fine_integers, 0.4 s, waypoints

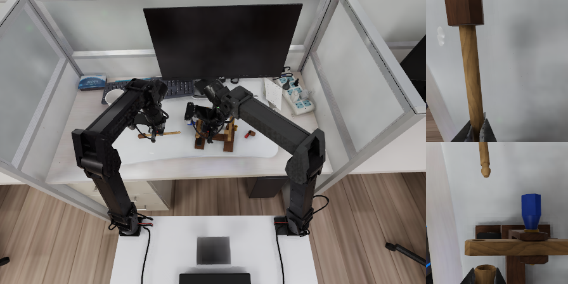R 316 34 132, 11 49 -86, 99 -13 6, 16. L 330 202 85, -3 -2 -100, 100 -3 -3, 9. Camera -140 -10 833, 50 1 -87, 0 -100 -1
31620,3417,13239,-20664,-18452,-6127,1575,32993,20164,8466,-22549,-21796,581,921

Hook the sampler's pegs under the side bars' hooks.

31872,3648,13265,-20631,-18460,-6338,92,30869,21415,4401,-21488,-21036,-1886,0
